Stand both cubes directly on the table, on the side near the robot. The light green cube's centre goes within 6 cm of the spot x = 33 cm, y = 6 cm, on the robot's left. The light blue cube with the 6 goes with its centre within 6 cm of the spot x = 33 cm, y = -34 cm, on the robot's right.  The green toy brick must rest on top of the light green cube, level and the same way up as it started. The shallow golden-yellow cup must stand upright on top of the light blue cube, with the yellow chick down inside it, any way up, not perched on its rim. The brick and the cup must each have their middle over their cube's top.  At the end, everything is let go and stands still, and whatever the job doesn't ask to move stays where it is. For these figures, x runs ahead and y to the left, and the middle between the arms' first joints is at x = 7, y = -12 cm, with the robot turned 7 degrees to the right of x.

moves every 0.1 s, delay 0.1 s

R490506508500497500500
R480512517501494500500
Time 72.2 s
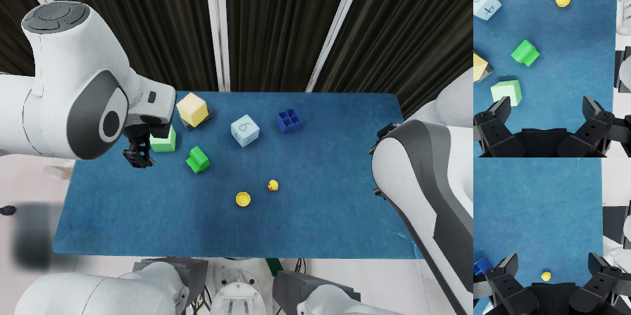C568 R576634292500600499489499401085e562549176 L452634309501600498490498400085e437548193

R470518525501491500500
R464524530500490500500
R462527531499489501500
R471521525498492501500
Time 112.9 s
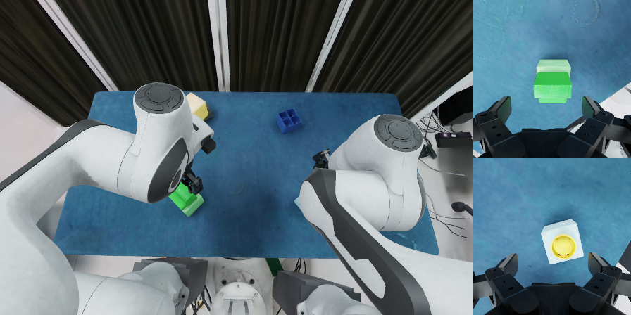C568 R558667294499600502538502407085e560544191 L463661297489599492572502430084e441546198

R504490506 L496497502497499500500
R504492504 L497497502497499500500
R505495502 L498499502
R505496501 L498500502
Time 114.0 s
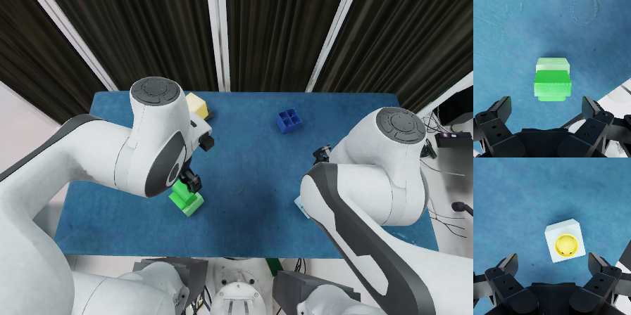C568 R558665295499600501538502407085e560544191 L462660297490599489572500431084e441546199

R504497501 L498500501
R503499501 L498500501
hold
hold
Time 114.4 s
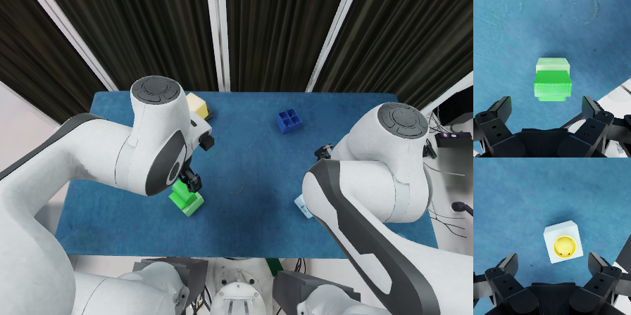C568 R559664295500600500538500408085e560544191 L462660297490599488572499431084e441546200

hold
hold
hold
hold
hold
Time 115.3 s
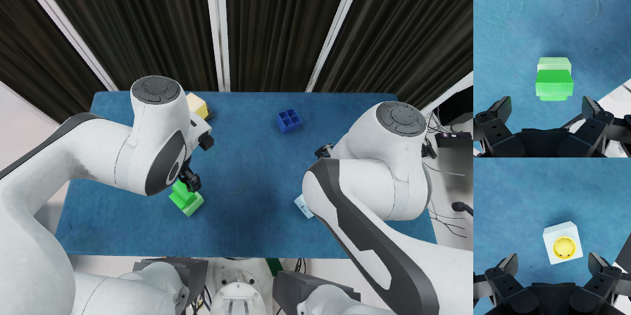C568 R560664295500600499538499407085e560543192 L462660297489599488572500431084e441546200

hold
hold
hold
hold
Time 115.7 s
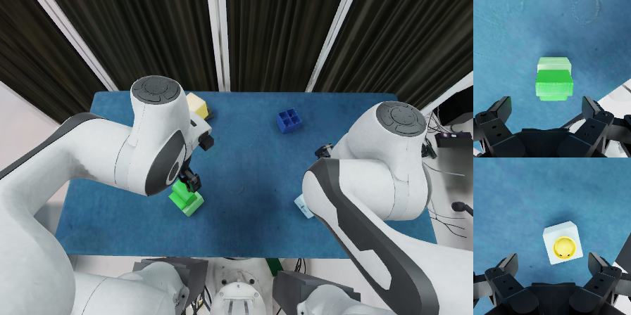C568 R560664295500600499538499407085e560543192 L462660297489599488572500431084e441546200

hold
hold
hold
hold
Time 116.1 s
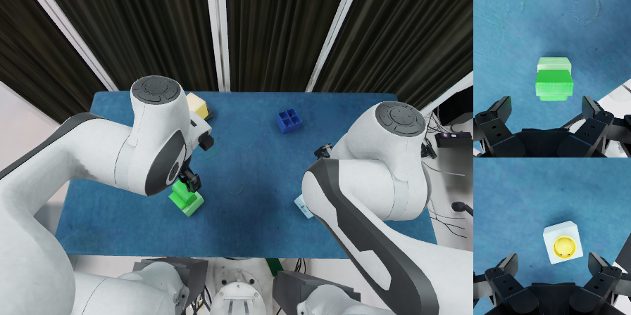C568 R559664295500600499538499407085e561543192 L462660297489599488572500431084e441546200

hold
hold
hold
hold
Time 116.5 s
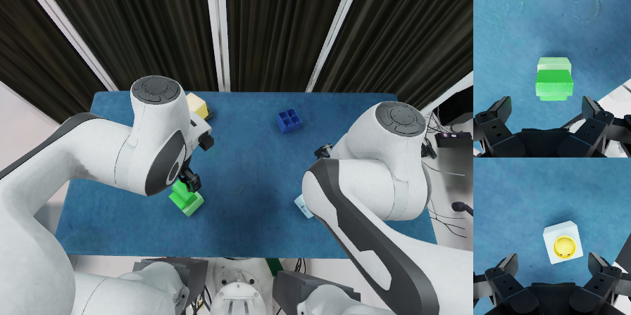C568 R559664295500600499538499407085e561543192 L462660297489599488572500431084e441546200

done
